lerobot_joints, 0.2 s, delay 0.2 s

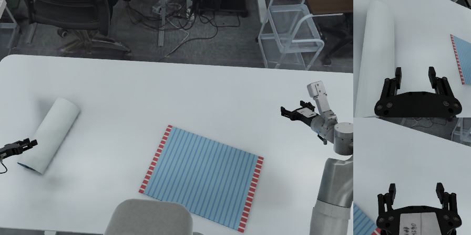R joints 29 52 3 -83 16 53 52, 561 -432 203, 75 30 -59, 38 -93 1, 70. L joints 27 59 -42 -81 -49 52 -66, 383 484 154, 67 -57 -47, -29 -79 54, 47. Camera -34 -47 1176, 48 2 -88, 6 -100 1
{"right_j1.pos": 28.5, "right_j2.pos": 52.0, "right_j3.pos": 2.7, "right_j4.pos": -83.1, "right_j5.pos": 16.5, "right_j6.pos": 53.1, "right_j7.pos": 52.0, "right_grip.pos": 100, "left_j1.pos": 26.7, "left_j2.pos": 59.4, "left_j3.pos": -42.1, "left_j4.pos": -81.3, "left_j5.pos": -49.5, "left_j6.pos": 51.9, "left_j7.pos": -66.0, "left_grip.pos": 67}

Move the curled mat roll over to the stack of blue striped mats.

{"right_j1.pos": 28.5, "right_j2.pos": 52.0, "right_j3.pos": 2.7, "right_j4.pos": -83.1, "right_j5.pos": 16.5, "right_j6.pos": 53.1, "right_j7.pos": 52.0, "right_grip.pos": 100, "left_j1.pos": 39.5, "left_j2.pos": 60.0, "left_j3.pos": -46.3, "left_j4.pos": -76.1, "left_j5.pos": -55.8, "left_j6.pos": 48.4, "left_j7.pos": -72.1, "left_grip.pos": 53}
